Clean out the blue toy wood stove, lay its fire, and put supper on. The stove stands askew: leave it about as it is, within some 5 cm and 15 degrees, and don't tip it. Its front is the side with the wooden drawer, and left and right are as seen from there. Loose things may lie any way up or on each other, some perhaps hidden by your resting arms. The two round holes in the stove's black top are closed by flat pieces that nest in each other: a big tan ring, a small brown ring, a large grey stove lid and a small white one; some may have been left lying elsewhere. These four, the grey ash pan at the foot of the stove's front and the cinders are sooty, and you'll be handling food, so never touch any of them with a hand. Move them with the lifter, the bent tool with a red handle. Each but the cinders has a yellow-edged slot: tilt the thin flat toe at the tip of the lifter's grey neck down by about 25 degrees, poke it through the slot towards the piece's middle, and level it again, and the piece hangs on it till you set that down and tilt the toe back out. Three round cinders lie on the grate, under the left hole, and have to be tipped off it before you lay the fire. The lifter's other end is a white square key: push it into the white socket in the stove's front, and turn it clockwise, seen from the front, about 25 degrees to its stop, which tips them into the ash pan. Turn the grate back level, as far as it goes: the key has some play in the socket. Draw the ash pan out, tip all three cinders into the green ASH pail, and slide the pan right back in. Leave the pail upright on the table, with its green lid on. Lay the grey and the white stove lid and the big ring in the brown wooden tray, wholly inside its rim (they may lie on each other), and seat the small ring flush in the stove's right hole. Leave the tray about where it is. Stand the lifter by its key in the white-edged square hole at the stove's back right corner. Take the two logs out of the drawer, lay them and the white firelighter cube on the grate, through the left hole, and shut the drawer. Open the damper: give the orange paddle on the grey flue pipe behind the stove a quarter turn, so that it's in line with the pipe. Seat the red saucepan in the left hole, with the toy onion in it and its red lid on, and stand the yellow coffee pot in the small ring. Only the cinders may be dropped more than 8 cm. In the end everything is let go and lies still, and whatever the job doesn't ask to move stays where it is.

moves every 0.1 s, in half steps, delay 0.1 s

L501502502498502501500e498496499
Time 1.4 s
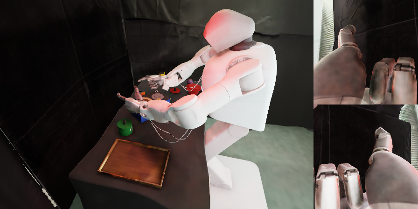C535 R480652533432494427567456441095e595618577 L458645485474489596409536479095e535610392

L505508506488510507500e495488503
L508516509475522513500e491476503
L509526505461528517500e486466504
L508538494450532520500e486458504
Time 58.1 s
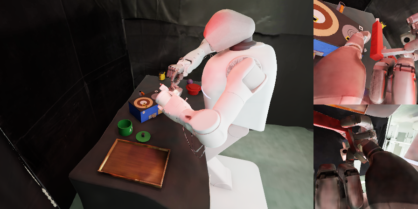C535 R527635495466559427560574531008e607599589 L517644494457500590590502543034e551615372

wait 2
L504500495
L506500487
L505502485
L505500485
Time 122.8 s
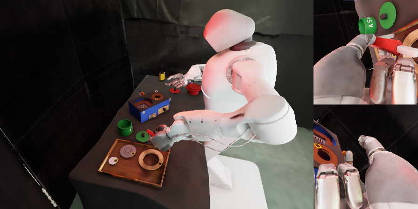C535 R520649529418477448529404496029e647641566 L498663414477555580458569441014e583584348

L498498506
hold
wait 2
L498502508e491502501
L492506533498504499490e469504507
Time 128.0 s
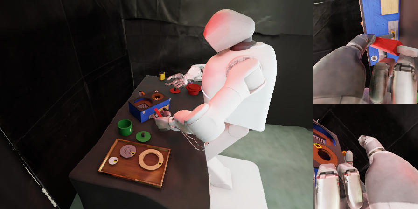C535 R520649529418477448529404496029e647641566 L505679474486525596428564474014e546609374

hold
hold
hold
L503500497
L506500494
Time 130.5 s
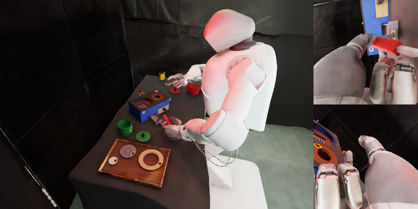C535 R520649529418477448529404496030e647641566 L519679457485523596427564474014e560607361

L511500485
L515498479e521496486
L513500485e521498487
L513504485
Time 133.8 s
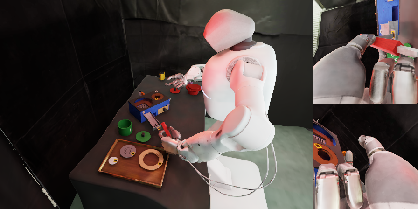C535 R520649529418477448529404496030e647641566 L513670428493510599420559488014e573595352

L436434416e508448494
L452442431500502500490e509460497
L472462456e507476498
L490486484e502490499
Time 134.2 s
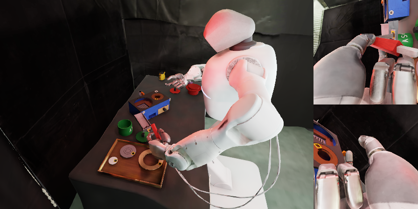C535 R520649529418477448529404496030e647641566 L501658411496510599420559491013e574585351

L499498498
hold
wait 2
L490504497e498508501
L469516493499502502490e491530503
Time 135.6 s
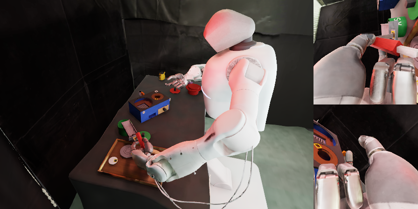C535 R520649529418477448529404496030e647641566 L482668406497510599420559491013e567603356

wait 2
L500506500
L500512500
L499498504495500496490
L496484505488500492490
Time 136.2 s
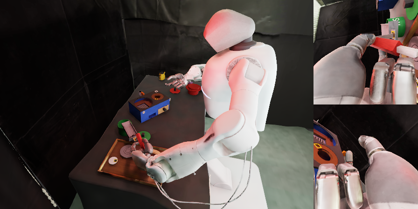C535 R520649529418477448529404496030e647641566 L482669406497511599420560491013e567603356

L493476504487500494490
L494476506489500495490
L494476505488498492490
L494476505488498492490
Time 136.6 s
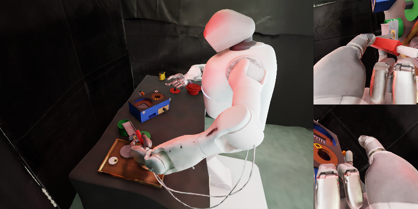C535 R520649529418477448529404496030e647641566 L481665408498521598424563485013e568597354

L494476505487500494490
L494478506487500494490
L494478506487500494490
L494476506488500492490
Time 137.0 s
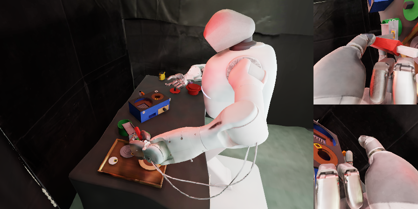C535 R520649529418477448529404496030e647641566 L480660409500531595428566479013e569592353

L491476508488500492490
L490476512487500494490
L493486508492500498490
L493486508493500496490
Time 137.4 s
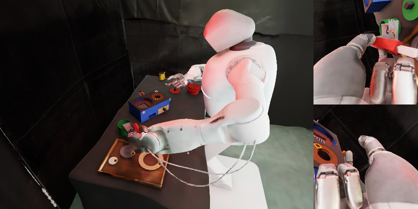C535 R520649529418477448529404496030e647641566 L479656411502539592431567473013e570590352

L492480512488500492490
L493484508493500496490
L494486506493500496490
L492480512488500492490
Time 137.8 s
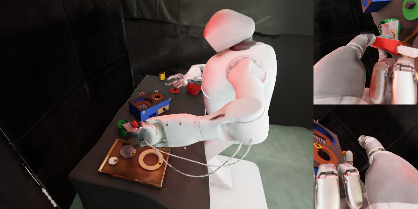C535 R520649529418477448529404496030e647641566 L478653413504545589434568468013e569589353

L495484511493500496490
L495486509492500498490
L492482512487500494490
L493486510493500496490
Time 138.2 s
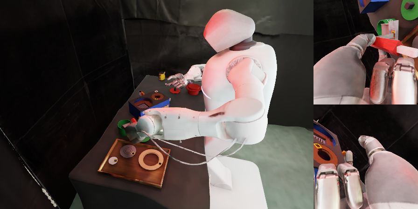C535 R520649529418477448529404496030e647641566 L477649415506552585437568463013e568590353

L493486510493500496490
L492480512488500492490
L495484511493500496490
L499496504
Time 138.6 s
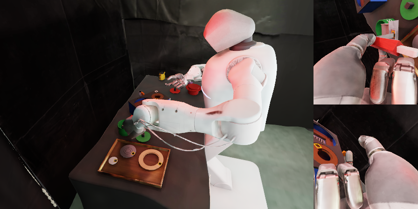C535 R520649529418477448529404496030e647641566 L475646417508557582440568458013e566591354

L501502498502500501490
hold
hold
L501502498502500501490
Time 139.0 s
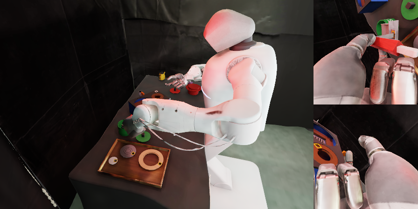C535 R520649529418477448529404496030e647641566 L475646417508557582440568458013e566591354

hold
L504510493507500504490
L508518488514500508490
L509522484512500508490
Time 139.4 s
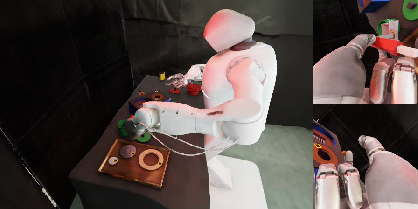C535 R520649529418477448529404496030e647641566 L476647416507553584438569462013e567590353

L509522484512500508490
L509524484514498508490
L509522484514498508490
L508520486512500508490
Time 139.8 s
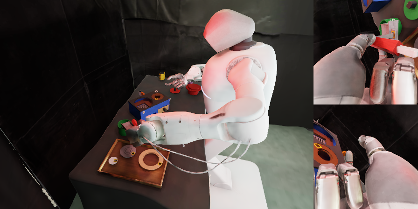C535 R520649529418477448529404496030e647641566 L478652413503544590433568469013e570589352

L508520488511500505490
L507518490511500505490
L507514492509500505490
L505514491509500505490
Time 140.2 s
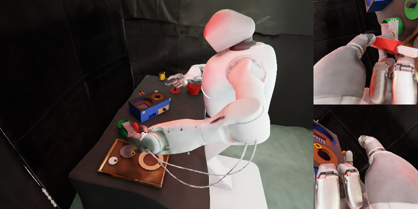C535 R520649529418477448529404496030e647641566 L479656410501537593430567474013e570590352

L504512493509500505490
L506512495507500504490
L504510495507500504490
L504510495506500502490
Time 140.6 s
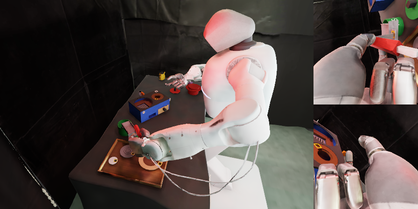C535 R520649529418477448529404496030e647641566 L480658409500531595427565478013e570591353

L504510495506500502490
L503506497
L503506497503500503490
L503506497
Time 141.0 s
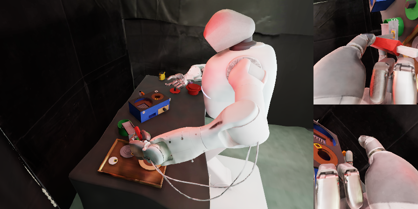C535 R520649529418477448529404496030e647641566 L481660408499528596426565481013e569592353

L503508497504500501490
L501506496506500502490
L503506497504500501490
L503508497503500503490
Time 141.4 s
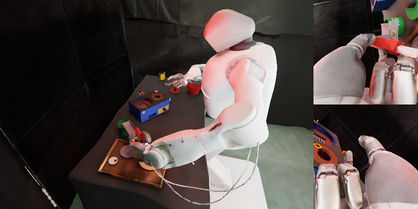C535 R520649529418477448529404496030e647641566 L481661407499525597425564483013e569593353

L503508497505500504490
L503508497
L503506497504500501490
L503506497505500504490
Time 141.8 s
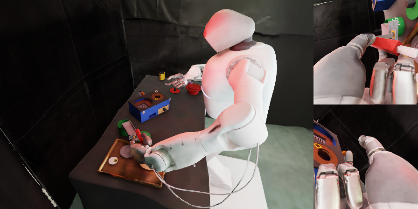C535 R520649529418477448529404496030e647641566 L482662406498522598424563484013e569595353

L502506499
hold
hold
hold
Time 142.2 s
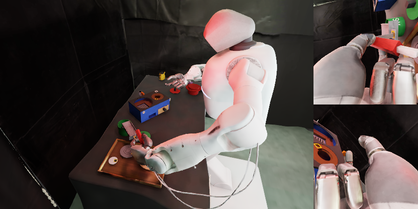C535 R520649529418477448529404496030e647641566 L482663406498520598423563485013e569595353

hold
L511504504e505496497
L541508515503496503490e513482491
L576510525503492503490e522462488
L599512532502490501490e522448488
L605506534500490500490e515446492
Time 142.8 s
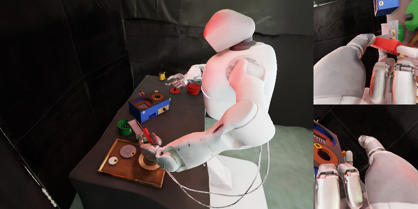C535 R520649529418477448529404496030e647641566 L494665411494518598423561484013e572590352

L593500531500492500490e507450498
L561500519e498468501
L525504506e498486501
hold
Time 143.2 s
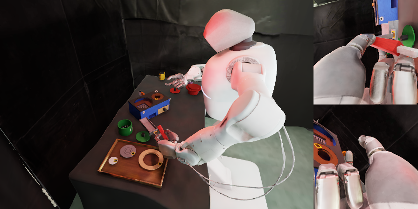C535 R520649529418477448529404496030e647641566 L510665416489517598423561481013e573582351

hold
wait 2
L509510513499498498490e500508500
L531534549497500497490e501534498
L557552588e504566499
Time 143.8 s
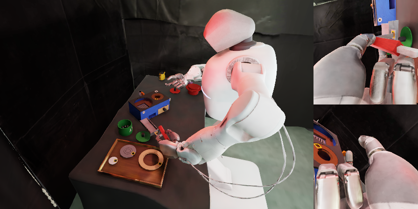C535 R520649529418477448529404496030e647641566 L513668419489519598424562479013e573584351

L567548608e510584503
L566536606502496501490e519588506
L558524585502492499490e525574508
L532506552504494501490e517546505
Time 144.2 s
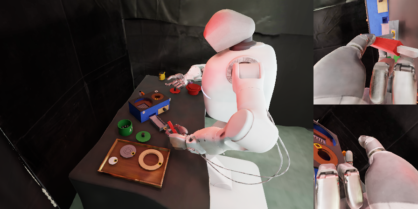C535 R520649529418477448529404496030e647641566 L526676440487519597424562478013e576599352

L513500519e508518502
L503498505
hold
hold
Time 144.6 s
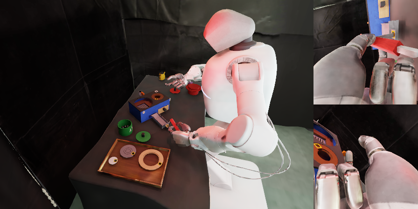C535 R520649529418477448529404496030e647641566 L529677445485518597424561477013e578604352

hold
L499502504499500498490
L496506507497498497490
L493506508
L493504508499500498490
L493506508497498495490
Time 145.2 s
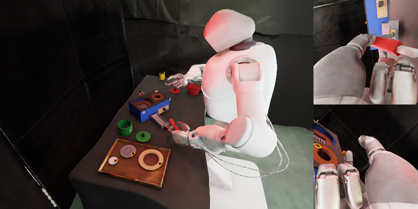C535 R520649529418477448529404496030e647641566 L528678446485520597426562476013e578606353

L495506511
L493502510
L490500512
L490500512
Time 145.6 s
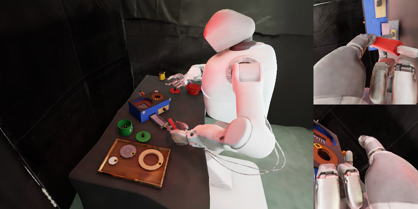C535 R520649529418477448529404496030e647641566 L526679448484521597427564474013e578608353

L490500512
L490500512
L490500512
L487500517
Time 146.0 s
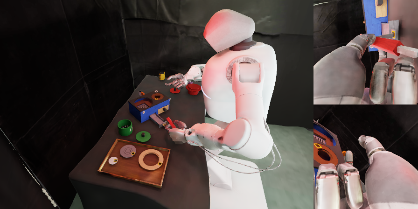C535 R520649529418477448529404496030e647641566 L524679451484521597427564474013e577610354

L485500523
L483500522
L483500522
L490500512
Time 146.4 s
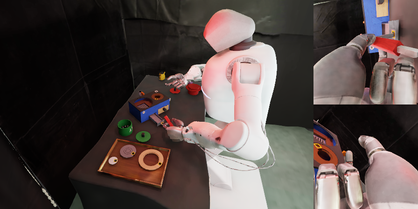C535 R520649529418477448529404496030e647641566 L520679455484521596427563474013e576614356

L490500512
L486500519
L490498514
L490500514
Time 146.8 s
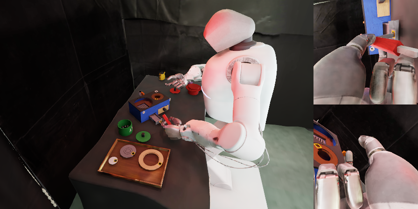C535 R520649529418477448529404496030e647641566 L518679458484521597427564474013e576617358

L486502519
L490500512
L490498514
L485500521
